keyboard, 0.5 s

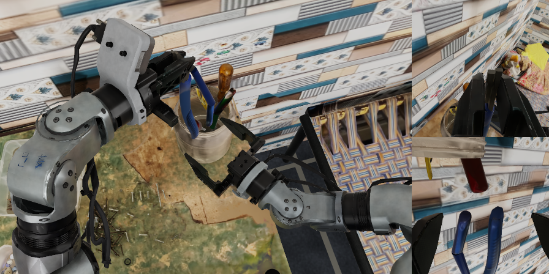R 3 616 239, -72 8 69, -69 2 -72, 81. L -28 423 272, 67 27 70, 74 -16 -65, 10. Camera 828, 0 93 37, 100 0 0

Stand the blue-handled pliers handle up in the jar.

R> a9 r20 w9 x40 L> x10
